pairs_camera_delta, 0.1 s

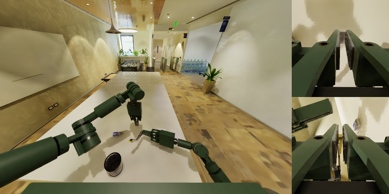R -11 267 615, -91 -9 40, 2 96 27, 6. L -72 217 665, 3 81 59, 99 3 -10, 8. Base. Camera 646, 0 -85 -52

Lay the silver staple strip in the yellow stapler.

R: position x=+0 y=+0 z=+0 grip=-6 | L: position x=+4 y=-27 z=-38 rotation rx=-2.4 ry=+4.2 rz=+1.3 grip=-2 | base forward=+0 left=+0 turn_left=+0.0
